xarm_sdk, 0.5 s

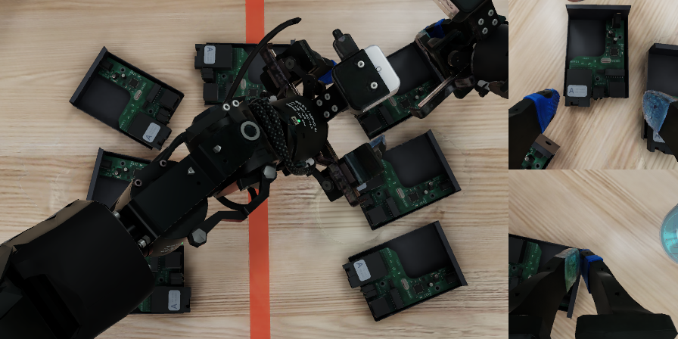R 397 -171 47, 47 42 -77, 66 -75 0, 0. L 326 -102 42, 35 -60 -72, -87 -49 -2, 70. Camera 152 -7 705, 17 1 -99, -1 -100 -1
right.set_servo_cartesian([396.8, -171.4, 46.8, -179.7, -39.4, 41.4])
right.set_gripper_position(0)
left.set_servo_cartesian([325.9, -101.9, 41.5, -178.7, -44.2, -61.5])
left.set_gripper_position(651)

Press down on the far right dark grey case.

right.set_servo_cartesian([397.4, -172.1, 46.8, -179.8, -39.4, 41.2])
left.set_servo_cartesian([328.9, -100.8, 42.8, -178.4, -44.3, -61.3])
left.set_gripper_position(657)
